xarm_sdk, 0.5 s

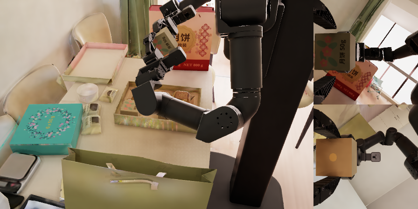R 271 -24 404, 0 100 1, 57 0 82, 86. L 270 5 403, 0 -100 -1, -57 1 -82, 105. Camera 81 1059 966, 15 -76 -63, -98 -19 0
right.set_servo_cartesian([270.7, -24.4, 404.3, 89.6, -35.0, -179.8])
right.set_gripper_position(696)
left.set_servo_cartesian([269.5, 4.7, 403.3, -90.7, -34.7, -179.4])
left.set_gripper_position(850)

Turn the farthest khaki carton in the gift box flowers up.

right.set_servo_cartesian([270.6, -24.5, 404.0, 89.7, -35.0, -179.8])
right.set_gripper_position(657)
left.set_servo_cartesian([269.9, -5.9, 405.3, -90.0, -34.5, -180.3])
left.set_gripper_position(807)
